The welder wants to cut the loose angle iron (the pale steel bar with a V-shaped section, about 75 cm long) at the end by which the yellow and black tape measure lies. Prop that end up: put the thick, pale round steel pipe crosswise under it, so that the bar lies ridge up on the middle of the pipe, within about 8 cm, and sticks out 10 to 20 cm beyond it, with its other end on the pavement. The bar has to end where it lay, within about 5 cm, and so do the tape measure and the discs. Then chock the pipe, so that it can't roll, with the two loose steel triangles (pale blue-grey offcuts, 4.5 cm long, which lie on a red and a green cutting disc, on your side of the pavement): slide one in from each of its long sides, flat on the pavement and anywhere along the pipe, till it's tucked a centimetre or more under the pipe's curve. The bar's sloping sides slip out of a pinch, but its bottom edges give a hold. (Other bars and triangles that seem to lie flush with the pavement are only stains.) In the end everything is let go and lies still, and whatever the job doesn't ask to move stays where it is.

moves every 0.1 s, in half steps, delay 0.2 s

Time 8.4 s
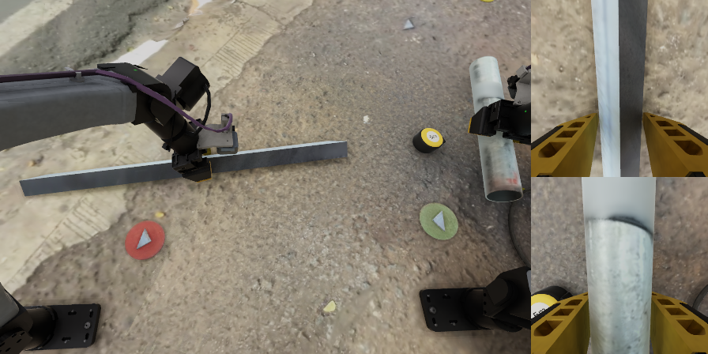C568 R630628328508595531597500475055 L472641312529595495513491401051

R505496517509502497490 L527366529522496469490
R504502515 L527366529522498469490
R504502513 L527366529522498469490
R504502511 L527370529521498471490
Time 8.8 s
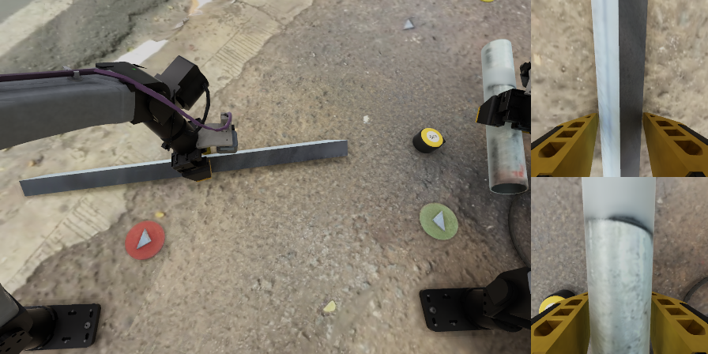C568 R631624330509593537597500475055 L472640312530595495513491401051

R503504507 L525386529521498475490
R502506502 L520410524519498483490
R500508500 L512440514514498490490
R500508498 L501470508509498497490
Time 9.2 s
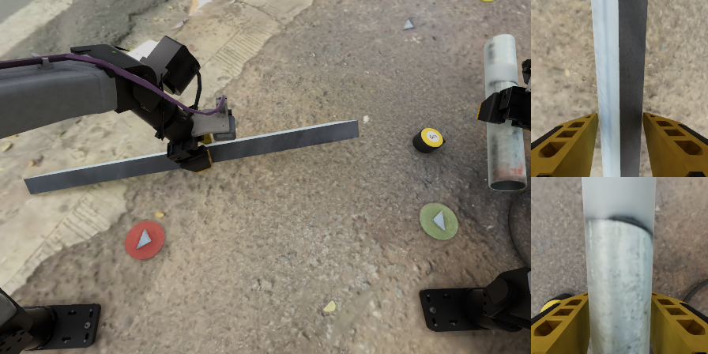C568 R632623332510591540597500475055 L475629314539592499513493401051

R501508496 L497492504
R499508496 L497504504
R501508496 L497504506
R501508496 L499502508
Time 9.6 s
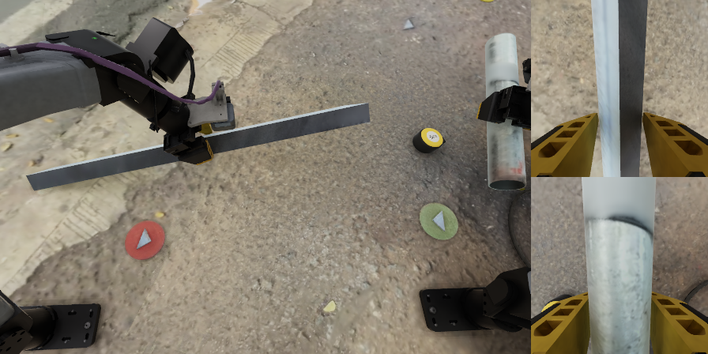C568 R632623332510591540597500475055 L476623315543590502513496401051

R499508496 L499502508
R486508487498496502490 L499502508
R473510481498494502490 L501502506
R438510459496486501490 L501502506
R405508437496480501490 L501502504
